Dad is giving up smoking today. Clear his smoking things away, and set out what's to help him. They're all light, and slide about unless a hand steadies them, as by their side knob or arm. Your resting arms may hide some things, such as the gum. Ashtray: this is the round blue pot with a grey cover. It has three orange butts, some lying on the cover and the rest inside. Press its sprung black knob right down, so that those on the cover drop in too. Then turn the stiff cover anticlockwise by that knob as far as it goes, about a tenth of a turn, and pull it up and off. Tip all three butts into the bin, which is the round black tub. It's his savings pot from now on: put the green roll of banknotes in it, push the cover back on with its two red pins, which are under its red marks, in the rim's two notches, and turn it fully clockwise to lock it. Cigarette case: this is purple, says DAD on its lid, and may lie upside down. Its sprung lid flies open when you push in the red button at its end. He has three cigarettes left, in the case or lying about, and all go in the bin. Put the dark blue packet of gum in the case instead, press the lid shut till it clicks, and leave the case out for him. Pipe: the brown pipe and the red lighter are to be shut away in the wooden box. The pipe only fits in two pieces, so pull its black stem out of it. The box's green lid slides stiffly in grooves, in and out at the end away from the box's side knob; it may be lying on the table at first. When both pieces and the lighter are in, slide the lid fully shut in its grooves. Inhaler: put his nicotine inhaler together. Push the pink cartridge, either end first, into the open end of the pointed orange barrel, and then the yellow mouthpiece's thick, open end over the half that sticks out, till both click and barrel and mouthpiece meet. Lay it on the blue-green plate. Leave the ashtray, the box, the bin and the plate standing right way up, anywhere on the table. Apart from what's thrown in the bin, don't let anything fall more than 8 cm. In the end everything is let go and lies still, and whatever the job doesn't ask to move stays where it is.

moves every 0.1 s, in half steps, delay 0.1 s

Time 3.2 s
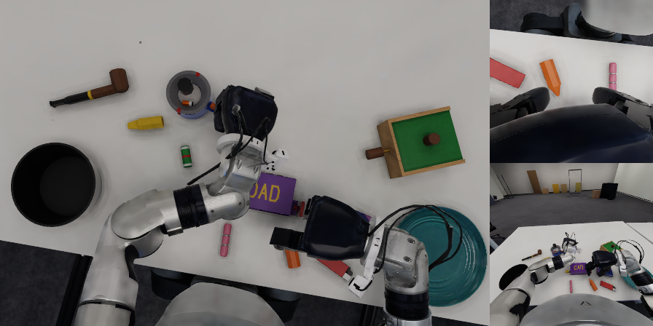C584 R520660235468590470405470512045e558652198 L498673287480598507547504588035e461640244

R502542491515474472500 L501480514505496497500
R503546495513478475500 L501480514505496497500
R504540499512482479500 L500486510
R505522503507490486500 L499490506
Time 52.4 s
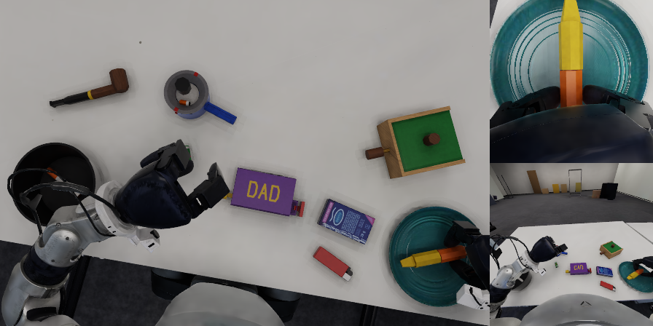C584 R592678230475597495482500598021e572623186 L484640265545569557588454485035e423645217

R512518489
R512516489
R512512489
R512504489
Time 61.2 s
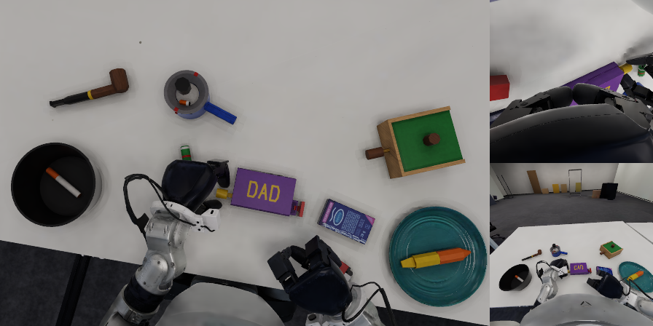C584 R519673233467576556416450519000e570634183 L487683256543589482537500593021e450664202

L500500500500500500486
L500500500500500500486
L500500500500500500486
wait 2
L498500509500510500490
L493500516500520500490
L490498522500528500490
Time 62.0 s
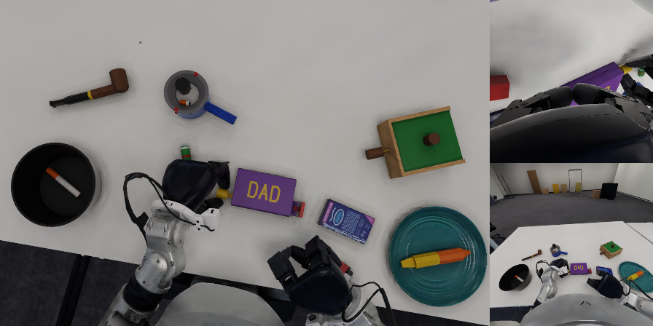C584 R519673233467576556416450519000e570634183 L488683257542589481540501592017e449664203

L489498525500526498490
L489498527500526498490
L489500527499526496490
R496512503 L489500525498524498490
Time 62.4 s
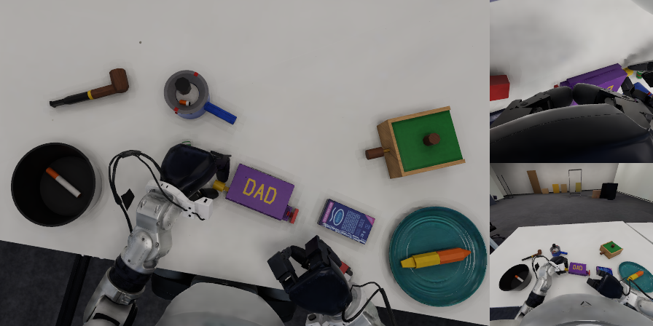C584 R519673233467576556416450519000e570635183 L486683261538589474555501583017e444662209

R493520508 L490498520498520498490
R493526508 L492498518498516498490
R499520504 L492500512500510498490
R501516504 L492500512499506496490
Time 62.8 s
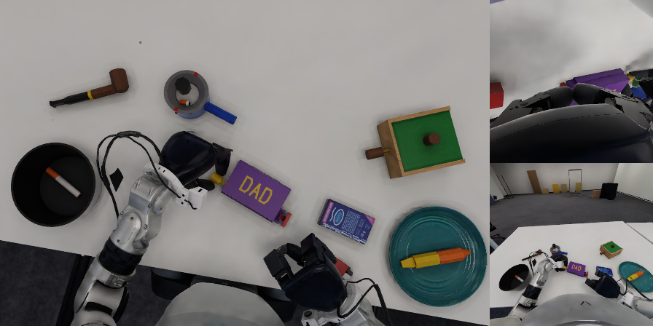C584 R518675234466575556416449518000e569637184 L485683264534589469566501575017e441660215

R501516504 L492498512500506498490
R499518506 L493498514498508498490
R499518506 L491500514498508498490
R497518505 L491498514498508498490
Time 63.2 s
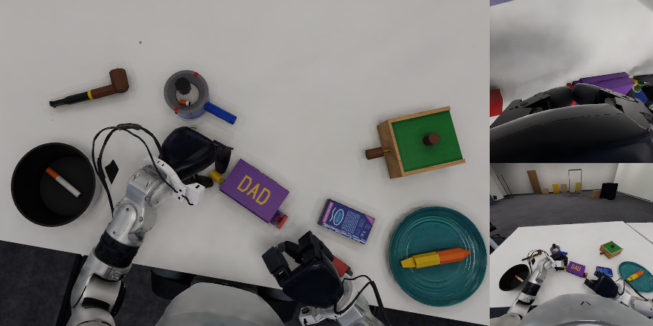C584 R517678235467576556416449519000e568640185 L485683265533589467570501571017e441659217

R498512502 L492500510
R500508502 L493500508
R502504502 L493498506
L493498506
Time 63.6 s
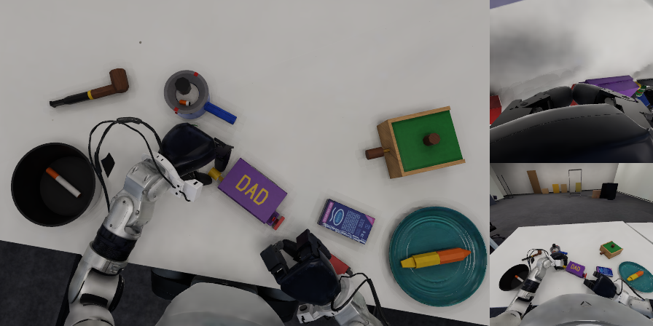C584 R517679235467576556416450519000e567641185 L484683266531588465573501568017e440658219

L493498506
L493498506
L495498505
L496500503
